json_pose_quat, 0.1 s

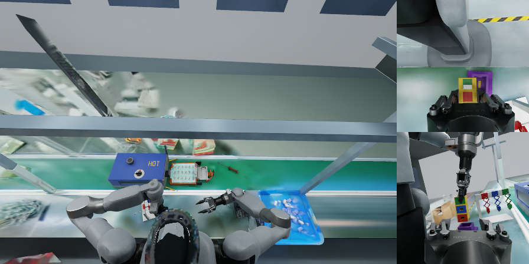R 286 -82 161, -29 95 -5, 94 28 -22, 59. L 215 139 164, -27 -12 -96, -4 99 -11, 34. Camera -62 -48 1348, 66 -2 -75, 0 -100 3
{"right": {"position": [0.286, -0.082, 0.161], "rotation": [0.597, -0.491, -0.531, -0.346], "gripper": 0.059}, "left": {"position": [0.215, 0.139, 0.164], "rotation": [0.139, 0.014, -0.989, 0.057], "gripper": 0.034}}

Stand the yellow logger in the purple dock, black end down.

{"right": {"position": [0.287, -0.084, 0.160], "rotation": [0.595, -0.492, -0.532, -0.346], "gripper": 0.061}, "left": {"position": [0.204, 0.162, 0.158], "rotation": [0.129, -0.012, -0.992, 0.009], "gripper": 0.000}}
